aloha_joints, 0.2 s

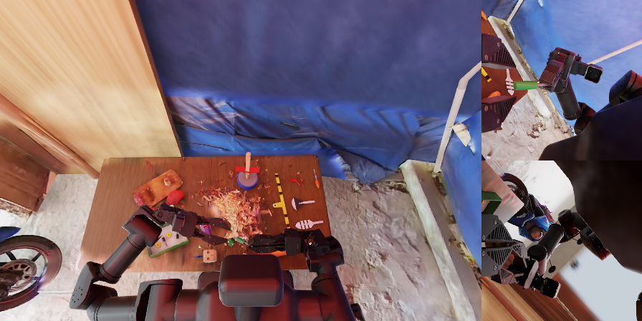R joints 27 -21 -3 -135 -14 -33 80, 192 -21 324, -6 100 3, 70 2 72, 6. L joints 3 64 -2 -134 39 -2 -69, 232 73 317, -21 -93 -31, -87 32 -37, 37. Camera 64 8 1268, 45 1 -90, -1 -100 -1
[0.057, 1.114, -0.042, -2.342, 0.674, -0.037, -1.200, 0.34, 0.477, -0.366, -0.054, -2.355, -0.246, -0.574, 1.388, 0.05]

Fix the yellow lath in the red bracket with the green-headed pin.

[0.021, 1.092, -0.085, -2.344, 0.666, -0.032, -1.201, 0.34, 0.465, -0.348, -0.037, -2.322, -0.249, -0.622, 1.390, 0.00]
